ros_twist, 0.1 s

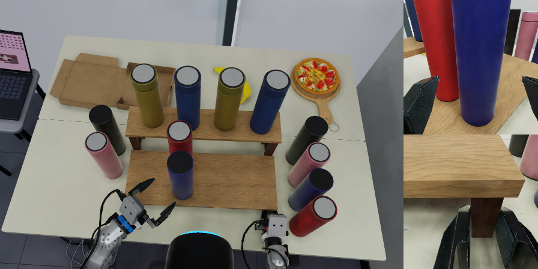R 256 -206 23, 96 0 -29, 0 -100 0, 20. L 243 105 186, 71 -70 -1, -70 -71 0, 81. Camera -10 11 1029, 45 0 -89, 4 -100 2

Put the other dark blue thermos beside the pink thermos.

right_twist: {linear: {x: 0.000, y: 0.000, z: 0.000}, angular: {x: 0.00, y: 0.00, z: 0.00}}
right_gripper: {position: 0.000}
left_twist: {linear: {x: 0.042, y: -0.043, z: 0.004}, angular: {x: 0.00, y: 0.00, z: 0.00}}
left_gripper: {position: 0.082}
